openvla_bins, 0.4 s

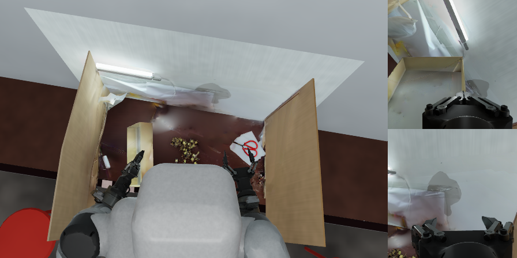R 163 82 1178, -12 -85 52, 99 -12 4, 89. L -192 81 1168, 45 -81 37, 49 -13 -86, 2. Camera 1394, 2 -31 -95

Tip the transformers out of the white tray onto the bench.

128 128 128 128 128 128 255 125 127 148 150 77 145 0
